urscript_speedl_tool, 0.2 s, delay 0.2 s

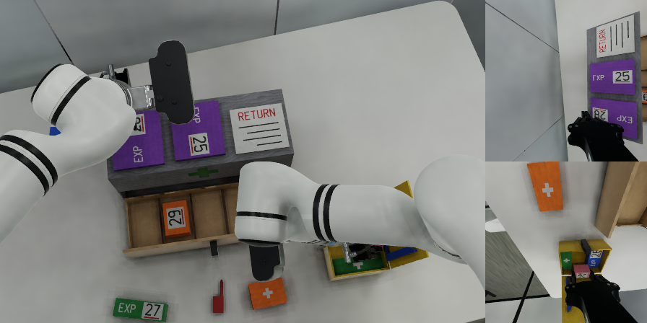R 204 838 173, 56 82 8, -14 0 99, 39. L -174 741 365, -6 88 46, 13 47 -88, 0. Camera 900, 0 94 33, 100 0 0

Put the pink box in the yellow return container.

speedl(in_tool([-0.003, -0.005, 0.023, 0.00, 0.00, 0.00]), a=5) # right
rq_move(105) # right
speedl(in_tool([0.000, 0.000, 0.000, 0.00, 0.00, 0.00]), a=5) # left
rq_move(255) # left
